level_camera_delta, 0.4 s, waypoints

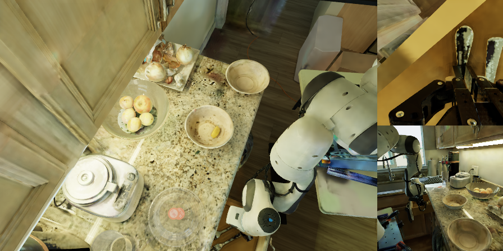R 208 1109 91, -9 99 5, 42 8 -90, 12. Camera 961, 0 89 46, 100 0 0

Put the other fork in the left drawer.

R497496499500499501488
